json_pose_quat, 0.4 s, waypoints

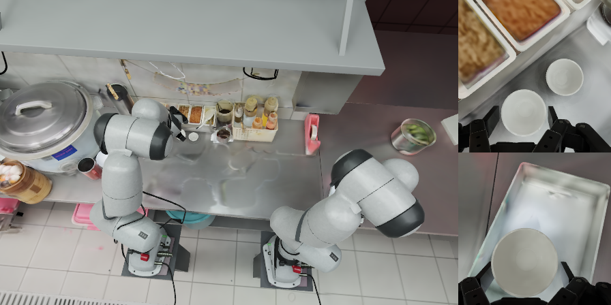R 234 -619 57, 42 1 -91, 1 -100 0, 88. L 566 265 31, 23 -19 -96, -64 -77 0, 71. Camera -151 -48 1221, 47 2 -88, 7 -100 2
{"right": {"position": [0.234, -0.619, 0.057], "rotation": [0.001, -0.977, -0.007, -0.213], "gripper": 0.088}, "left": {"position": [0.566, 0.265, 0.031], "rotation": [0.049, 0.929, -0.339, 0.140], "gripper": 0.071}}

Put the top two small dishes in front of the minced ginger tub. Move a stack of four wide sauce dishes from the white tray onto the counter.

{"left": {"position": [0.562, 0.266, 0.039], "rotation": [0.051, 0.929, -0.338, 0.138], "gripper": 0.070}}
